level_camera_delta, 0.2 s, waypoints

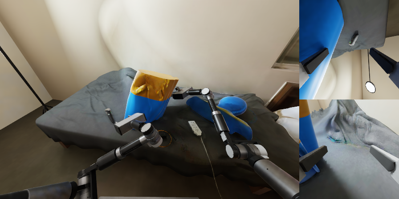R 196 484 765, -61 47 64, 73 0 69, 81. L -165 485 452, -54 53 66, -77 0 -63, 81. Base. Camera 588, 0 58 81, 100 -1 0

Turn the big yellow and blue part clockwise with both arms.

R512500490500503499501 L490500520500505500501 B500500501
